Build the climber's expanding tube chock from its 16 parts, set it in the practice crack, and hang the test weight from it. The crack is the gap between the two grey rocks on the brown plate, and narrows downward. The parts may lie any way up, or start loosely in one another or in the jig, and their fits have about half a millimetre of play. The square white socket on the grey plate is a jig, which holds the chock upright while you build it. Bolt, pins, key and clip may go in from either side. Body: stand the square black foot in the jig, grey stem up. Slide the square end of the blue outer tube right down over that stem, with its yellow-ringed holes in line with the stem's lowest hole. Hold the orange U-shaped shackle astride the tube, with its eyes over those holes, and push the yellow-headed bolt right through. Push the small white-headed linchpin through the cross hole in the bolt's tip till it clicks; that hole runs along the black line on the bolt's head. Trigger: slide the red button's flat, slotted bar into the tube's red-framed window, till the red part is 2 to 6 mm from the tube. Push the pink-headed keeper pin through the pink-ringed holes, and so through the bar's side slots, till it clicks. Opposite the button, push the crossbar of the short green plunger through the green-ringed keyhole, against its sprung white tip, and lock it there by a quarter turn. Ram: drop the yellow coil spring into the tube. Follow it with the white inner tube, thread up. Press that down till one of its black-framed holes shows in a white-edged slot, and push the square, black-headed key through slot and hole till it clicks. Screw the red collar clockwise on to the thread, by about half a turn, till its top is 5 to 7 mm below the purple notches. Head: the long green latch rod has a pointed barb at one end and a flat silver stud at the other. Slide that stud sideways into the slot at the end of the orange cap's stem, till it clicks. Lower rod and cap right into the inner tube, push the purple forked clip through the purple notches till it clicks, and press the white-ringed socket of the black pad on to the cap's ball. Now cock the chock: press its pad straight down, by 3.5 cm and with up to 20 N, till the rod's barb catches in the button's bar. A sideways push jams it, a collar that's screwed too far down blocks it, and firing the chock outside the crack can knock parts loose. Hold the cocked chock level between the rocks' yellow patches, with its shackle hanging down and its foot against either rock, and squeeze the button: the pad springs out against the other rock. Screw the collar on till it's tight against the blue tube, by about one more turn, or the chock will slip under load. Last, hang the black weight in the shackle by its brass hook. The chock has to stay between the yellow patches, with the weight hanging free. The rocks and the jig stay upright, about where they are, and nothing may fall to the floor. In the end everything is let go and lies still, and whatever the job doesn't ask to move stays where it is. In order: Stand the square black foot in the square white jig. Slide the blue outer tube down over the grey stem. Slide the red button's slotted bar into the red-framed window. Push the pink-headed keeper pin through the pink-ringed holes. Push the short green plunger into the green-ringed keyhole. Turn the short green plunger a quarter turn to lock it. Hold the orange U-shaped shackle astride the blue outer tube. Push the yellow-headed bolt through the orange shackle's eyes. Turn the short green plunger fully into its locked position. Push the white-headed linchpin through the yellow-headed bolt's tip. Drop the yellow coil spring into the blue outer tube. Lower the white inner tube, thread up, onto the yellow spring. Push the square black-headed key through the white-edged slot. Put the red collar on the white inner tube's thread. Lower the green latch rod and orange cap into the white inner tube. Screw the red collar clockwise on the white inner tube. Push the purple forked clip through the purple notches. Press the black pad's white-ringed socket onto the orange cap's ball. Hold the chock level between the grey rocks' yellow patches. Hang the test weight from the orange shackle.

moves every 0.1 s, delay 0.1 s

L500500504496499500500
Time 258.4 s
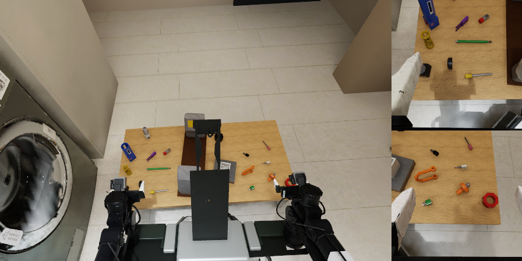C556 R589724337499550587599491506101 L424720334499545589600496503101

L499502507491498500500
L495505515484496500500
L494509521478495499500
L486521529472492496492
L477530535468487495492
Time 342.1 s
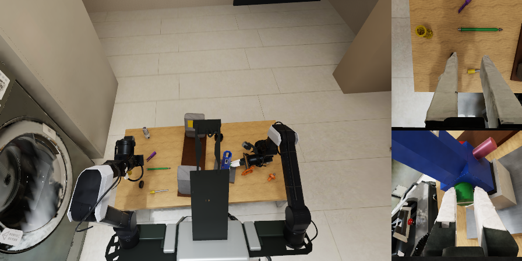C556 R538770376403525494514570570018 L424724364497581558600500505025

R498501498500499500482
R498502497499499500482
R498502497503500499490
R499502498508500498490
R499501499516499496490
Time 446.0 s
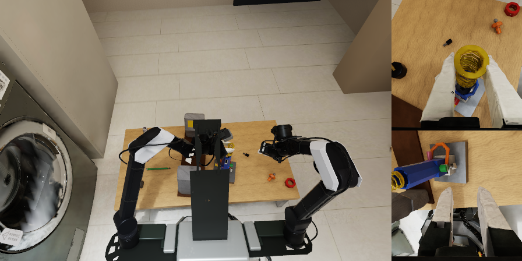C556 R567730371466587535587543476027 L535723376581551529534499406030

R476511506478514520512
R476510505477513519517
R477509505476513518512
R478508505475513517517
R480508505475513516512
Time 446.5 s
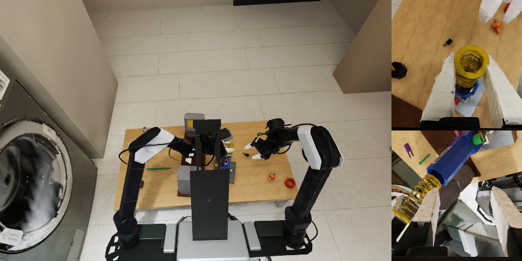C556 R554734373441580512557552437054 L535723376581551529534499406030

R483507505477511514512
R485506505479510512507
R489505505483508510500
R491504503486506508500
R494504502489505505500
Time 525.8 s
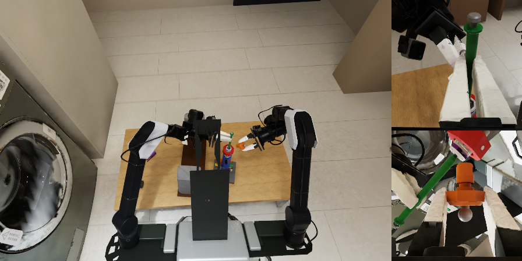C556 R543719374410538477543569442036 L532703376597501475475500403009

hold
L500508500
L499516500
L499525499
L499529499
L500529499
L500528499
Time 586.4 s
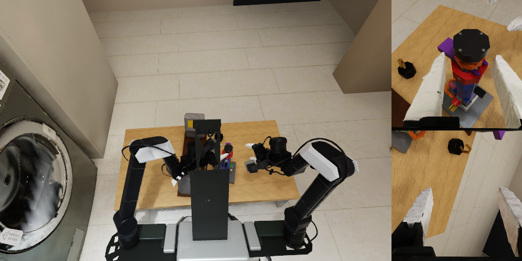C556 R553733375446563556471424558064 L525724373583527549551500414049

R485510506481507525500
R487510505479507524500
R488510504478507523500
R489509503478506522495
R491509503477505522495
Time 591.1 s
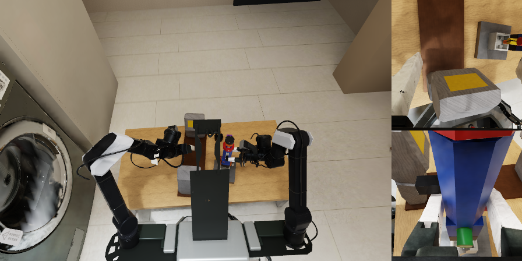C556 R529741376405526519520501598042 L478726377534579551593465492100

R500498500
hold
hold
hold
R496500504495500502490
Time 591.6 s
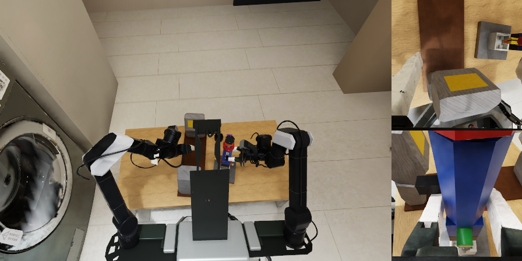C556 R529740376405525519520500598042 L478726377534579551593465492100

R492500509491500503490
R483500517484500505490
R478499521479500507490
R471499524474499509490
R466499525470498510490
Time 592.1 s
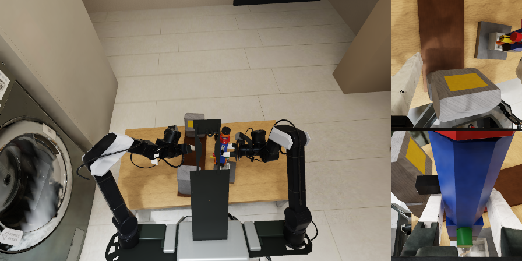C556 R522740382403521513519529594042 L478726377534579551593465492100

R463499523468497509490
R462498520468496508490
R462498516468496506490
R462498513468495505490
R462498507468494505490
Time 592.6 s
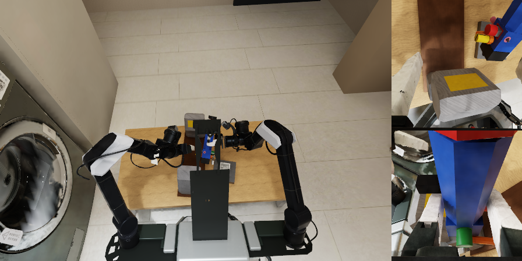C556 R505739391401512499509580560042 L478726377534579551593465492100

R461498503468494504490
R465500498471494503490
R468500495474494502490
R476506495480495501490
R481511496485495500490
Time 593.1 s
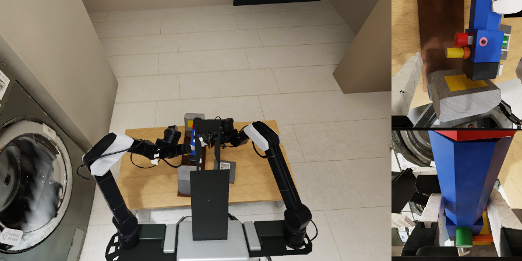C556 R489739391401504487502599513042 L478726377534579551593465492100

R490517498492497500490
R495520500
R499512501
R501505503
R501498504
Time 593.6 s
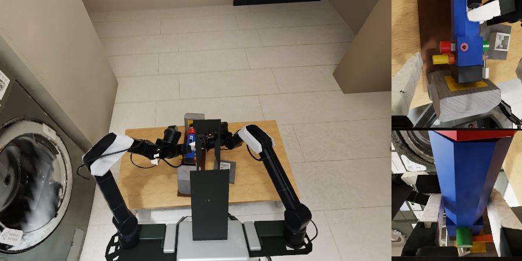C556 R484746389402502482502600500042 L478726377534579551593465492100

R501498503
R501498503
R501499503
R501499502
hold
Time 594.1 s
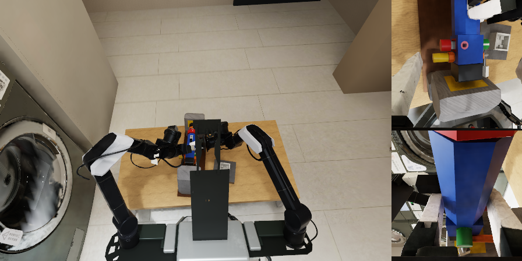C556 R484746390402502482501600501042 L478726377534579551593465492100

hold
hold
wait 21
R501505500 L503508499500500505500
R502509500499501500490 L506517499500500510500
R503512498 L513525496498502513500
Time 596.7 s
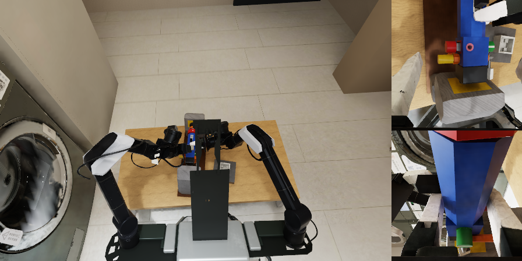C556 R485746391402501482501600501042 L477727378529580553595470493100

R502514496 L515528494498502514500
R500511495 L516528495498502514500
R499507495 L516529495498502514500
R499503496 L514523496498502512500
R499502498 L512519496498502509500
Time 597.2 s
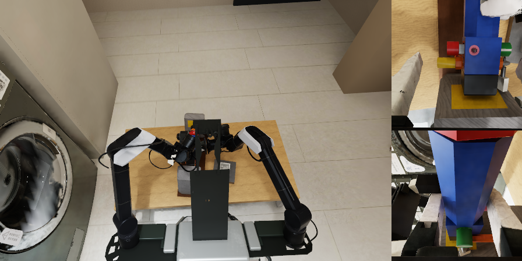C556 R486750389401501483501600500042 L482740377508586550600494493100

R499502498 L508509497499501504500
R499502498 L505503498
R499502498 L502499499
R499501498 L502499499
R499501499 L502499499
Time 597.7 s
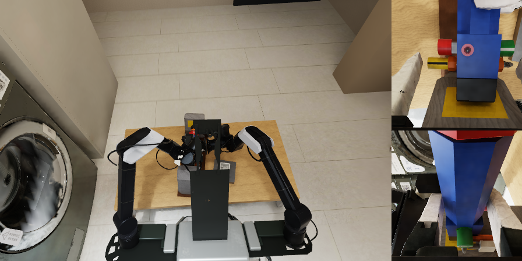C556 R486750389401501483501600500042 L484744376503587549600500492100

L502499499
R499501498
R499502498
hold
hold
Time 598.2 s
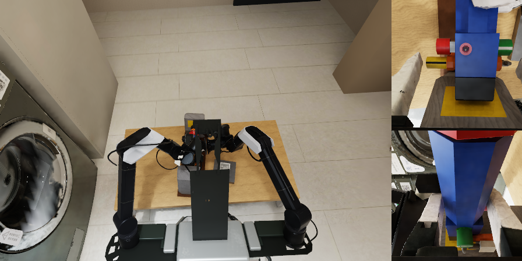C556 R486750389401501483501600500042 L485744376504587549600500492100

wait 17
L502506504501501500500
L504513507501501499500
L502516507
L498518505
L498515505
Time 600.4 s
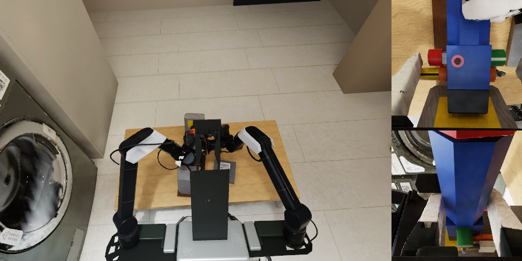C556 R486750389401501483502600500042 L487747379506586551600498491100

L498513504
L498509502
L498506500
L498504500499500500460
L498503500499500500460
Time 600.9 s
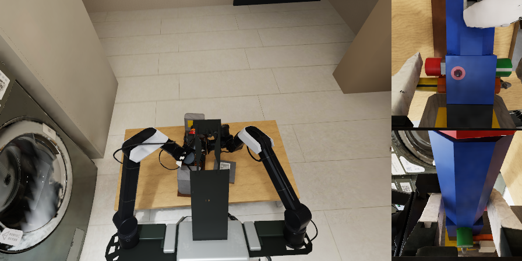C556 R486750389401501483502600500042 L487750380506586551600498492094

L498503500500500501460
L499502499500500501460
L499502499500500500460
L499502499499501500460
L499502499
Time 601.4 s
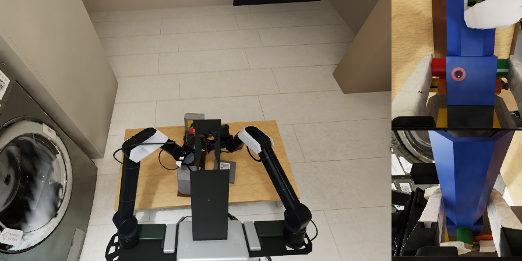C556 R485750389401502484502600500042 L486750380506586551600498492075

hold
hold
hold
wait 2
R500499500500500501514
R500499500500500501511
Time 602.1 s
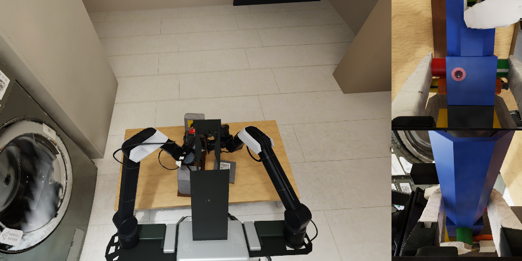C556 R485750389401501483501600500043 L486750380506586550600498491075

R500499501500500501509
R502503506
R503503506
R503503506
R503502505500504498500
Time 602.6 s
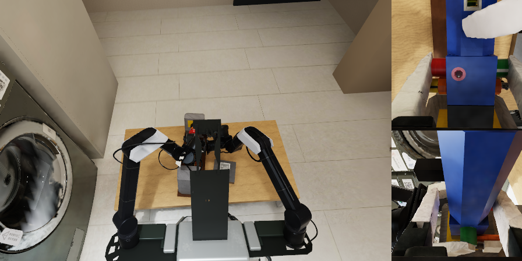C556 R485749388402499481499600500053 L486750380507586550600498491075

R503502504500506499500
R503500501500507500500
R502500500500507499500
R502501499500507499500
R501501498500506499500
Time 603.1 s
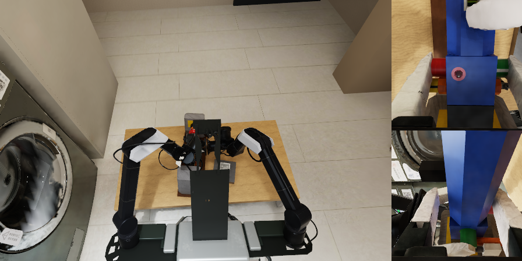C556 R485749389400500492500600500053 L486751380506586550600498491075

R500501497500506500500
R500500498499506500500
R501500498500506500500
R501501498499506499500
R501501498499506499500
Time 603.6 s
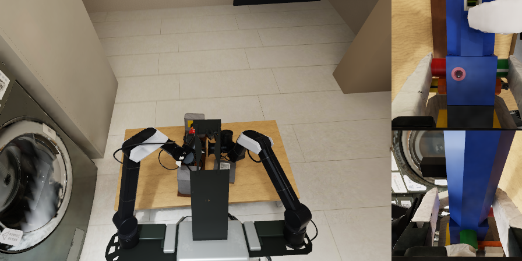C556 R486749389400501503501600501053 L486750380506586550600498491075

R500500498499506500500
R500500497499503500500
R500501498
R500501499500500500460
R500501499500500500460
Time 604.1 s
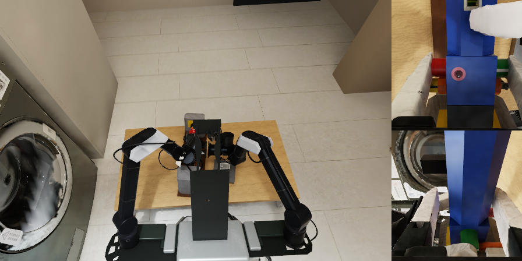C556 R486750389400501509501600500047 L486750380507586550600498491075

R500497499500499501460
R500497499500499501460
R500497499501500500460
R500497499
R500497499
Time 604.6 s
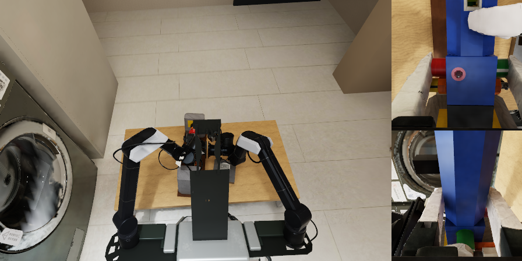C556 R486750389400502510502600499042 L486750380507586550600498491075

R499498499
R499498499
R499498499
R499498499
R499498499
R499498499
R499498499
R499498499
R499498499
R499498499
R499498499
R499498499 L500500500500500500518
R499498499 L500500500500500500518
R499498499 L500500500500500500515
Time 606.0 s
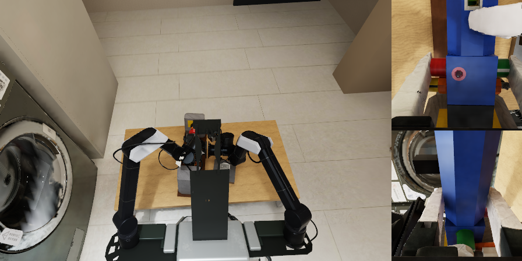C556 R486750389401502510502600499042 L486751380506587550600499491083

L502495504
L501485500502499498500
L501478495
L493472493498495497500
L486470492495491495500
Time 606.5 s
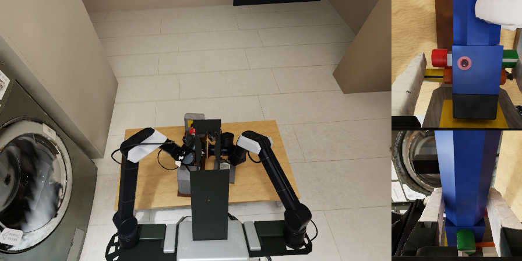C556 R486750389401502510502600500042 L485748377504588548600499492091

L470466496490483493500
L459466498486476492500
L466459517491477494495
L479454532496482495495
L502456551503492496492
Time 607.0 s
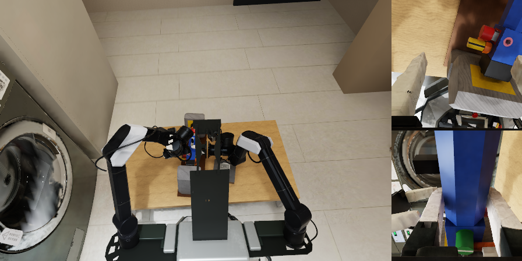C556 R486750389401502510502600500042 L470733376501595531597492524089

L515461561509500499494
L521464565512503500492
L518464563513504501495
L510458563516504502493
L503456561518505503495
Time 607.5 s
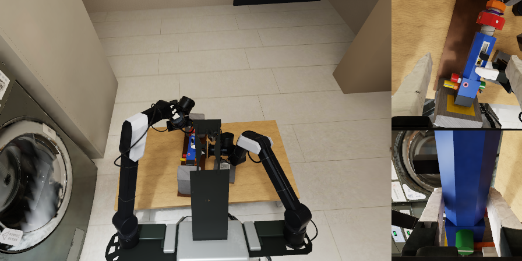C556 R486750389401502510502600500042 L475714404501590544597489520078

L500470540513503501500
L503493530510505504494
L507512525508508507495
L518540510497509506493
L526559497489508505495
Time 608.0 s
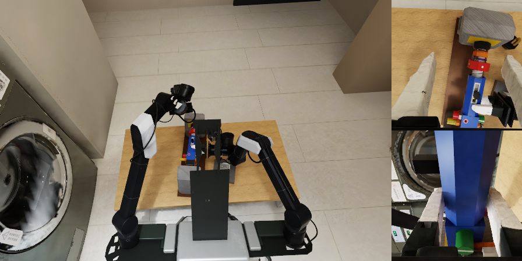C556 R486750389401502510502600500042 L477709420501581558600494506069

L526563489488507504500
L521559483489506503500
L511543480491505502500
L506533482493504501500
L503521487495503501500
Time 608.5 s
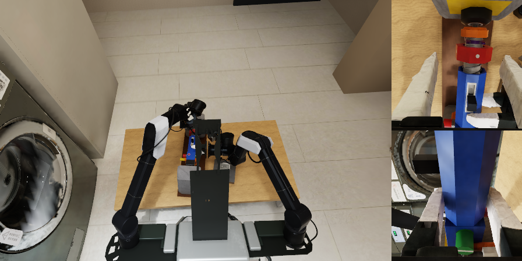C556 R486750389401502510502600500042 L487737414502591542600500496066

L501514491497502501500
L501505496
L500501499
L500497502
L500496502
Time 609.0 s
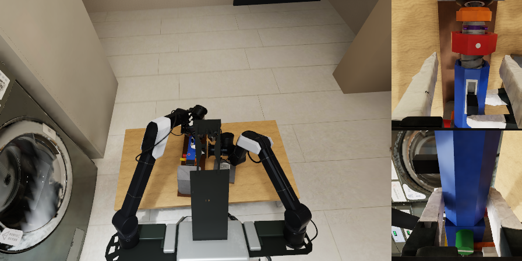C556 R486750389401502510502600500042 L488742410501593538600501493066

L500496502
L500497502
L500498501
L500498501
hold
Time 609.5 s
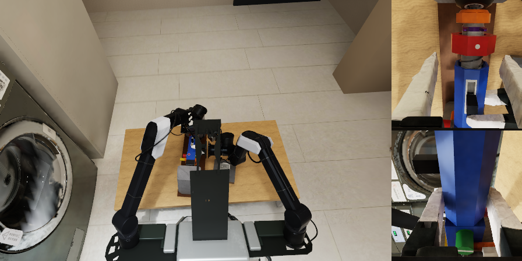C556 R486750389401502510502600500042 L488742410502592538600501493066

hold
hold
L502508502
L504516504500502500500
L504520505
L503521504499502500500
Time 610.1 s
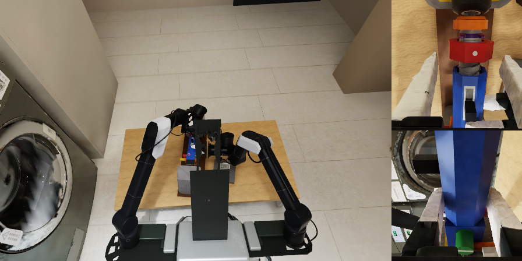C556 R486750389401502510502600500042 L489744412503592539600500492066

L502517504
L500514504
L500508502
L500504500
L500501500500500500460
